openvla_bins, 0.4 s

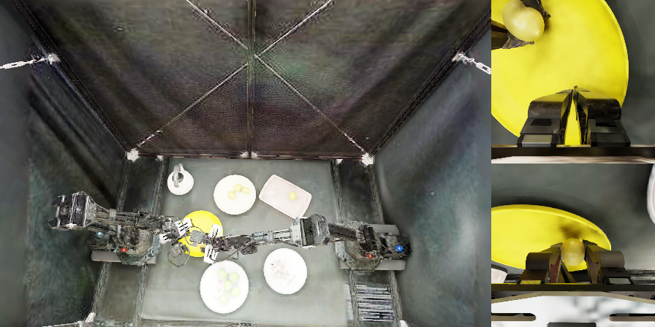R -181 347 1195, -59 24 77, -20 88 -43, 26. L -253 308 1230, 34 37 86, -85 51 12, 0. Camera 1252, 0 -45 -89

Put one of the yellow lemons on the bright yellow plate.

125 132 134 129 128 128 0 128 128 128 127 128 129 0
